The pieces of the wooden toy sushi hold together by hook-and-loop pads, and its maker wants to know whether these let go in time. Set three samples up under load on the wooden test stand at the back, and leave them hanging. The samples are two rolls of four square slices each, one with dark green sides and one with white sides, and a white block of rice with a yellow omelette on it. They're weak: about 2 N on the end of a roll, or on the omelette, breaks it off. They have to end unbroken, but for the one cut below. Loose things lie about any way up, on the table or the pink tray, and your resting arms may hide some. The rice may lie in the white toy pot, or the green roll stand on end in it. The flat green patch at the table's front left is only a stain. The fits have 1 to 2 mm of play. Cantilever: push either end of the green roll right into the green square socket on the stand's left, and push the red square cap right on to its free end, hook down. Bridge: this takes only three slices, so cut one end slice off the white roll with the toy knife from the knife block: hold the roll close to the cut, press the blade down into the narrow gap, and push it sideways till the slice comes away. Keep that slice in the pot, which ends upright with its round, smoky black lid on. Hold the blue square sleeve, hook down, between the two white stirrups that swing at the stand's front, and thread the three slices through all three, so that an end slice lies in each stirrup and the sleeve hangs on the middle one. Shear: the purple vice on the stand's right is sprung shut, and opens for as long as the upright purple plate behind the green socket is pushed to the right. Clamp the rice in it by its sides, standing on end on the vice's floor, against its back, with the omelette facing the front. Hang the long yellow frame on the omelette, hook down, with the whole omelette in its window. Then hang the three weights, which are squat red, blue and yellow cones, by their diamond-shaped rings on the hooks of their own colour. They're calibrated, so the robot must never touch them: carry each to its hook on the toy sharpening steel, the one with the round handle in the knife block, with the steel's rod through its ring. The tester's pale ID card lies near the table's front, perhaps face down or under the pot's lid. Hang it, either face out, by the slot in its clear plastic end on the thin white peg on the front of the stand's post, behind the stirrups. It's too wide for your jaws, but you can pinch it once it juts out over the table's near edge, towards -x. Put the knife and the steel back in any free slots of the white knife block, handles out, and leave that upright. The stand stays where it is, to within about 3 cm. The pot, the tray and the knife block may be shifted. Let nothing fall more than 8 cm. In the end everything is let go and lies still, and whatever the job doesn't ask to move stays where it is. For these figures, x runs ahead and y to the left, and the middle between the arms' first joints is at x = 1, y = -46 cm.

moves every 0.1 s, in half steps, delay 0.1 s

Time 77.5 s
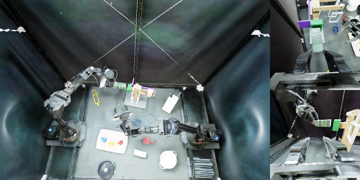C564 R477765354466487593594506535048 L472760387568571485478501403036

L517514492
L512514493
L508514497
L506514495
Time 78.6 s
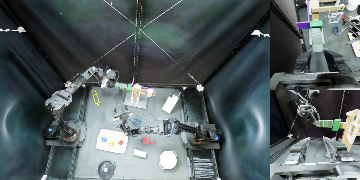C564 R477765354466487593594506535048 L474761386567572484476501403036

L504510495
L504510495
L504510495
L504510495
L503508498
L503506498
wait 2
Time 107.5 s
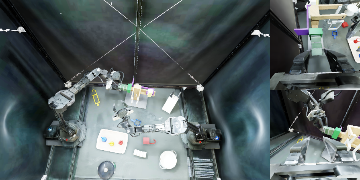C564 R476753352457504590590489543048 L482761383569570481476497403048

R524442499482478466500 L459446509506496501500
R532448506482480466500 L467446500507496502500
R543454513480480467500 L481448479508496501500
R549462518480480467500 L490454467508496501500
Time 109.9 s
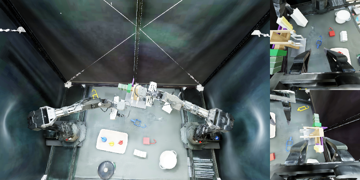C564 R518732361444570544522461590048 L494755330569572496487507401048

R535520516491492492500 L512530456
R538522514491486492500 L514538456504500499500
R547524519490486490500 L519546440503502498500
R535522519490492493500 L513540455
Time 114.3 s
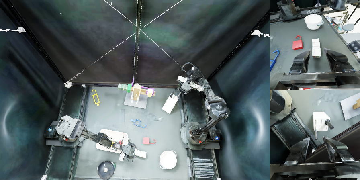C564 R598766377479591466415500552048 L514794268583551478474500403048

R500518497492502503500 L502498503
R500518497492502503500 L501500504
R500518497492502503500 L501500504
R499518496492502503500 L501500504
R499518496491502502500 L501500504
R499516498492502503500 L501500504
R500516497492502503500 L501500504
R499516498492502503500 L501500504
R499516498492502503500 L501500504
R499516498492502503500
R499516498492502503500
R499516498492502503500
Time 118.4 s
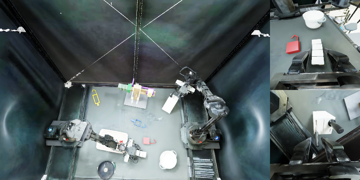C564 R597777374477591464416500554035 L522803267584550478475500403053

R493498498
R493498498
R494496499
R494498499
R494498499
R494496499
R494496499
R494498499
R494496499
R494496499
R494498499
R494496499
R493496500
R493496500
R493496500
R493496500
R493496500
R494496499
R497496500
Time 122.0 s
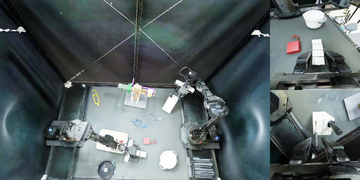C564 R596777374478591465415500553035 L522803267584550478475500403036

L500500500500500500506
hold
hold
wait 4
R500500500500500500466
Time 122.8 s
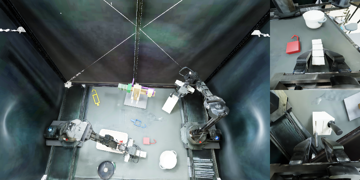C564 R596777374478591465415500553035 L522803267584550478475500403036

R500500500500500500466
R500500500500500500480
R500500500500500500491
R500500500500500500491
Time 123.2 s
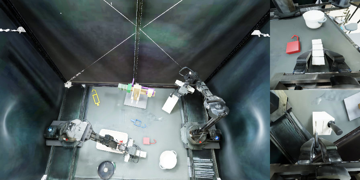C564 R596777374478591465415500553010 L522803267584550478475500403036

R500500500500500500491
R504492509508500494491
R511484517514500489491
R514476525521500484491
R516472528523502485491
R518468529522502486491
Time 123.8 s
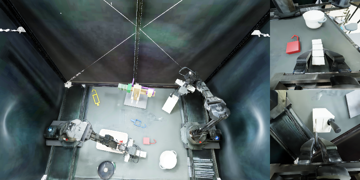C564 R597774376483595472415501553010 L522803267584550478475500403036

R518466529520502487491
R518466529517500489491
R516466528516500491491
R516464528516500491491
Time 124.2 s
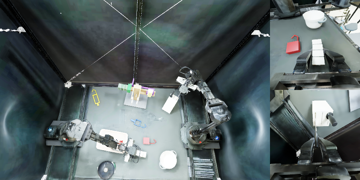C564 R600768381490598483415501553010 L522803267584550478475500403036

R518464527513502490491
R518462527513502490491
R518460527511502491491
R507458512505508494491
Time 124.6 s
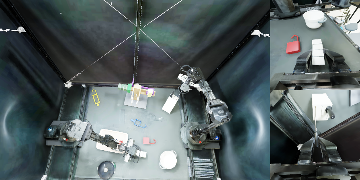C564 R603762385495599490415501553010 L522803267584550478475500403036

R499456498497514492491
R487456480491520492491
R479458466487524490491
R472462456486526488491
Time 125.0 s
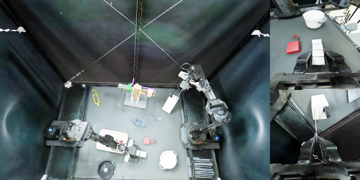C564 R602755383499599488421506561010 L522803267584550478475500403036

R471466452486528485491
R468472449488530484491
R466478446488532481491
R463484442489534479491
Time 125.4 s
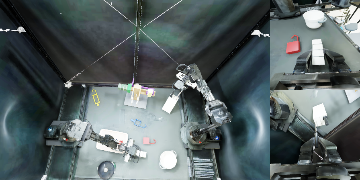C564 R596749374504598479436519574010 L522803267584550478475500403036

R462488441489534479491
R461496439489532479491
R460502438489532479491
R459510433486534475491
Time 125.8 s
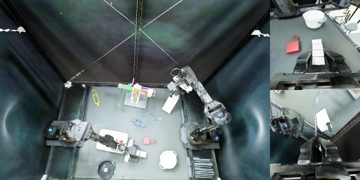C564 R589747364511595471457531585010 L522803267584550478475500403036

R459514430485534477491
R459518430483532475491
R460522432482532476491
R459526433481534475491
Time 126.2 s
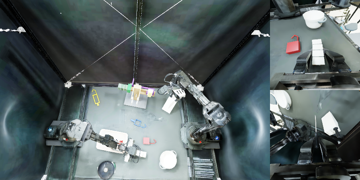C564 R582747352517591462482541589010 L522803267584550478475500403036

R459528433482534473491
R459528433482534473491
R458528432481532475491
R456528433481532475491
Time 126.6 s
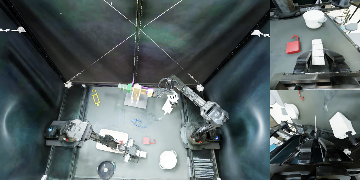C564 R574750341520585451509549587010 L522803267584550478475500403036

R456530433482532473491
R456530433482534473491
R455528434483534475491
R455528434483534475491
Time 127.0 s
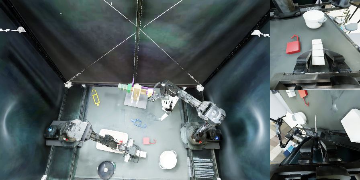C564 R567754329521577439534552578010 L522803267584550478475500403036

R455528434483534475491
R453528435483534475491
R453528435481534475491
R454528437481534475491
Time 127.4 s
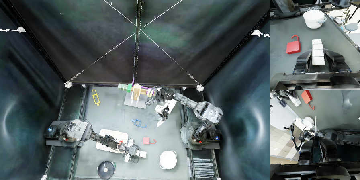C564 R559757318517569430558551564010 L522803267584550478475500403036

R456528436482534473491
R456528436482532473491
R455528434482532473491
R453526435482534473491
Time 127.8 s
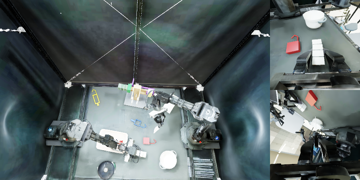C564 R551760307511560421577545545010 L522803267584550478475500403036

R454526437484534472491
R455526438482534471491
R455526438482534471491
R455526438482534471491
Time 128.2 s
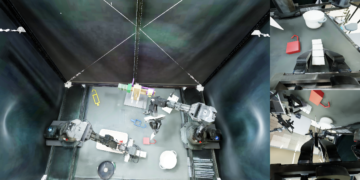C564 R542763296503552415591535524010 L522803267584550478475500403036

R455524438484534472491
R455524438484534472491
R459522446485532474491
R471520462487524480491
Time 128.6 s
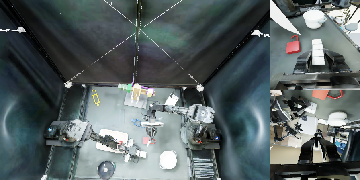C564 R535766286493545411598521503010 L522803267584550478475500403036

R478520469489520483491
R479518473491518482491
R481518472492516483491
R486516475492514486491
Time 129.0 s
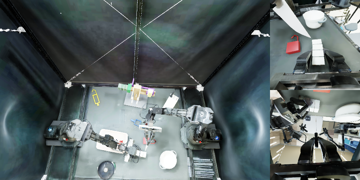C564 R530767280486541410599512490010 L522803267584550478475500403036

R488516481493512488491
R491516484493510488491
R491516484496510488491
R493516485496510488491
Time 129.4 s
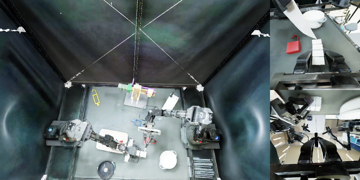C564 R527768277482539410598507484010 L522803267584550478475500403036

R493516485494510489491
R497514490496506491491
R498512494497504492491
R500514497498502494491
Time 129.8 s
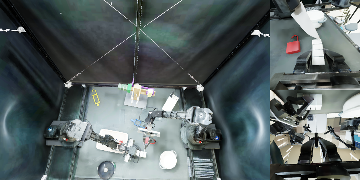C564 R526768275480538410598503480010 L522803267584550478475500403036

R502514499
R503514500
R503512500
R503512500
R503512500
R503512500
R503512500
R502510499
R500506500
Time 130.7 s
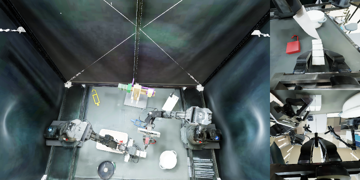C564 R526769275480538410598502479010 L522803267584550478475500403036

hold
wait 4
R501508502497504500491
R501512502496504501491
R500510503
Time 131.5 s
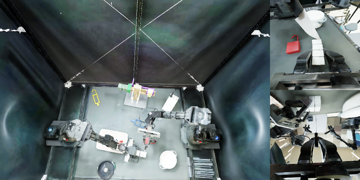C564 R526770274480537409598500478010 L522803267584550478475500403036

R499510506497504502491
R500514507495506504491
R499512508497506502491
R499512508496506501491
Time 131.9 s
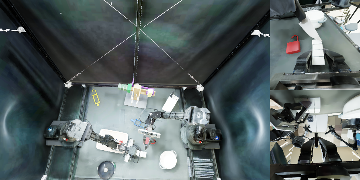C564 R527772274478535409597500477010 L522803267584550478475500403036

R497512510495506504491
R499508508
R499504508
R498502507
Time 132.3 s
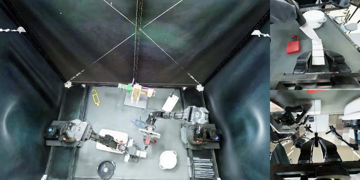C564 R526774275476533409597500474010 L522803267584550478475500403036

R499500506
R499500506
R499500506
R499500506
R499498506
R499498506
R499498506
R499498506
R499498506
R499498506
hold
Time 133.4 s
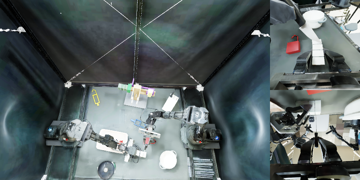C564 R526774275475532409596501474010 L522803267584550478475500403036

hold
hold
hold
R498502501
R497502500
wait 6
R496498501
hold
hold
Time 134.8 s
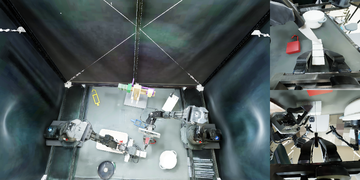C564 R526775275475532409596501474010 L522803267584550478475500403036

hold
hold
hold
hold
hold
R497500500
hold
hold
hold
hold
R502500499
R504500499
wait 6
R502500503
R505500504
R504500505
R504498505
R502498503
R502498503
hold
hold
hold
R501498504
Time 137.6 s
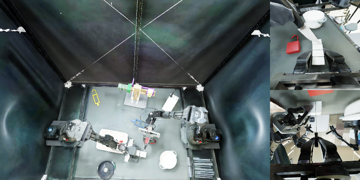C564 R526775276475532409596501474010 L522803267584550478475500403036

R500498503
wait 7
R500502500
R500506500
R500508500
R500512500
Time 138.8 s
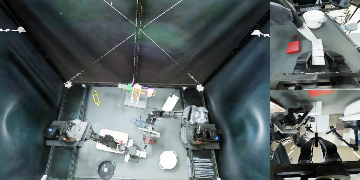C564 R526775276475532409596501474010 L522803267584550478475500403036

R498514501
R498518501
R498516501
R498514501
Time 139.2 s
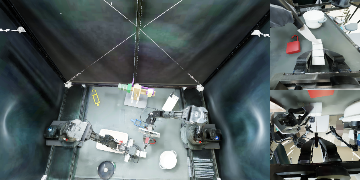C564 R526775276475533409597502474010 L522803267584550478475500403036

R498512501
R498510501
R498510501
R498510501
R498510501
R498510501
R498510501
R498510501
R498510501
R498510501
R498510501
R498510501
R498510501
R498510501
R498510501
R498510501
R498510501
R498510501
R498510501
R498510501
R498510501
R498514501
R498516501
R498518501
R500518500
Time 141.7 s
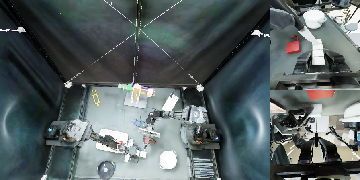C564 R526776276475533409597503474010 L522803267584550478475500403036

R498516501
R498514501
R500510500
R500510500
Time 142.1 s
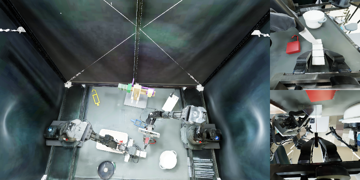C564 R526777276475533409597502474010 L522803267584550478475500403036

R497510500
R498510501
R498510501
R498510501
R498510501
R498510501
R498506501
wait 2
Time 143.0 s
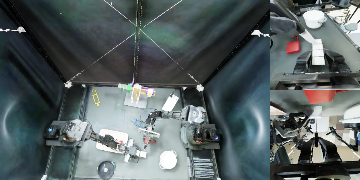C564 R526778276475532409596501474010 L522803267584550478475500403036

hold
R500504500
R502508499
R506506498
R510504497
R512502496
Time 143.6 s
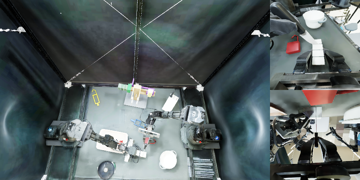C564 R526779276474532409596502473010 L522803267584550478475500403036

R515502496
R518500494
R520498493
R521498491
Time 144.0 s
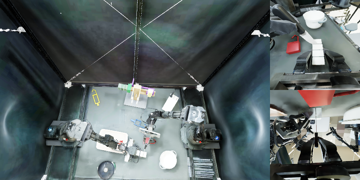C564 R527779277473532409596502472010 L522803267584550478475500403036

R523498490 L499500496
R517496492 L498502497
R509494496
R505494496
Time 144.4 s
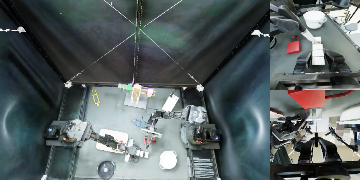C564 R530780276474532409596500472010 L522803268584550478475500403036

R505492496
R504492495
R504492495
R504492495
R503492498
R503492498
R503494498
R503496498
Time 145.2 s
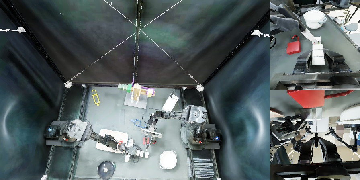C564 R530780276474532409596500473010 L522803268584550478475500403036

R504496495
R500498497
R500496497
R500496497
R500496497
R500496497
R500496497
hold
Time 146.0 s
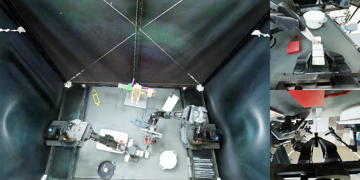C564 R530779276474532409596501473010 L522803268584550478475500403036

hold
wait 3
L499500498501500502514
L500498500500500500514
L499500498500500500510
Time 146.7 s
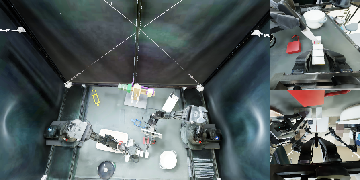C564 R530779275474532409596501473010 L522803268584550479475500403044

hold
hold
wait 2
R500488500 L487484500
R497476502 L474468505
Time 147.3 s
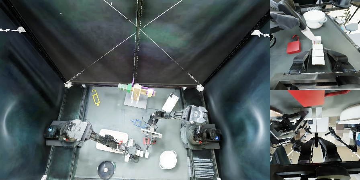C564 R530779275474532409596501473010 L522803268584550479476500403049

R497466500 L452452506504504505500
R496460501 L438444507504506509500
R498458507501496504491 L427450503505508516500
R501458512503492508491 L420460501509510521500
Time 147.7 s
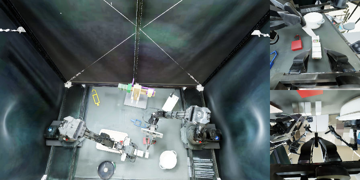C564 R531774275475532409596500474010 L515795268582553478473500404049

R504464515503492508491 L424470500509510521500
R509472526506490511491 L423474498508510524500
R513478533508488514491 L419478499509510526500
R516480541509486518491 L410480498511510527500
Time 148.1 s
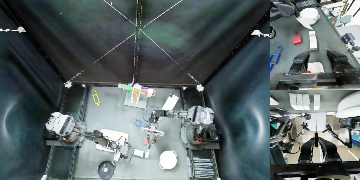C564 R533769277480533408598505480010 L502789268573564476468501405049

R520482543510484520491 L409480497511510527500
R523486543510482520491 L410482498511510527500
R523486543510480520491 L410486498511510527500
R513490533507486515491 L437494500507506520500
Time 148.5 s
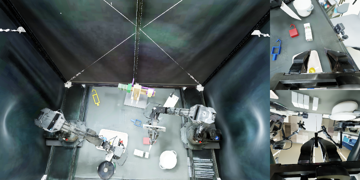C564 R538766282487536407598516492010 L488784267561576476462501408049

R513490533507488515491 L436494501507508520500
R518490537509484518491 L427492500509508521500
R523488543510482520491 L413488498511508524500
R514490535508488514491 L436494499509506518500
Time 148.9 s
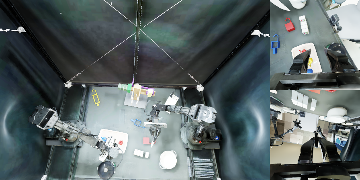C564 R542765287493538408597524503010 L476781267551583476457500410049

R514490535508488514491 L434494500509506518500
R516488538509484518491 L425494504511506521500
R521486544510482520491 L413490501512508526500
R512490536507488515491 L436496501510506520500
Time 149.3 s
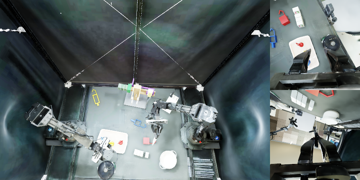C564 R546763292499542409594532514010 L464778266541589478453500412049

R515490539508486517491 L438494502509504518500
R523488543510482520491 L431488502512504519500
R522486546511482521491 L428486502512506519500
R529486554513478523491 L430486501512506519500
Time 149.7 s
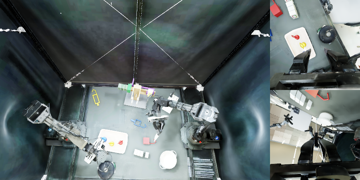C564 R550762297505545411588540525010 L452776266530594482450500414049

R533484560515472526491 L431484502512506519500
R538482566516470528491 L443486501511504517500
R540482568516470528491 L454486500508504514500
R541482570516468528491 L476492501506502508500
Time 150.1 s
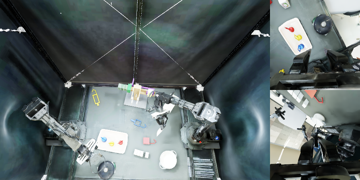C564 R557759306513553416575550543010 L440774266520597487446500416049

R542482571516468528491 L490496500504500505500
R542482571516468528491
R542482574516468528491
R542482574515468529491
